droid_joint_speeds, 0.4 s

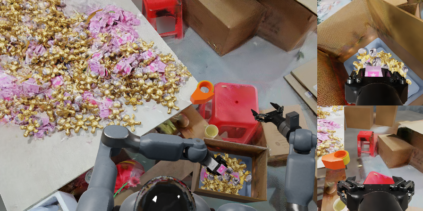R joints -67 40 49 90 26 -36 -41, 537 -468 395, 75 28 -60, 35 -94 0, 103. L joints 1 -88 71 -86 -11 26 36, 240 -299 243, -16 -56 -81, -72 63 -30, 47. Camera 35 4 1595, 38 2 -92, 3 -100 -2

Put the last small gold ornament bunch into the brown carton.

[0.00, 0.00, 0.00, 0.00, 0.00, 0.00, 0.00, 0.00, 0.04, -0.02, 0.02, 0.04, 0.01, 0.00, -0.04, 0.98]
